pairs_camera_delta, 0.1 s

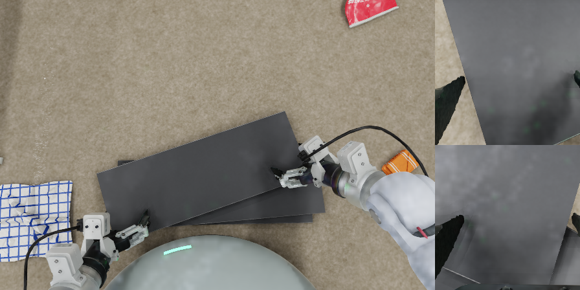R 168 29 695, -44 -22 87, 79 -56 26, 101. L -216 159 666, 10 -40 91, 99 -4 -13, 101. Camera 732, 2 -17 -99

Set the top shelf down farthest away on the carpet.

R: position x=-10 y=+4 z=-4 rotation rx=-0.1 ry=-1.0 rz=+0.1 | L: position x=+8 y=-3 z=-2 rotation rx=+0.5 ry=+0.8 rz=-0.1
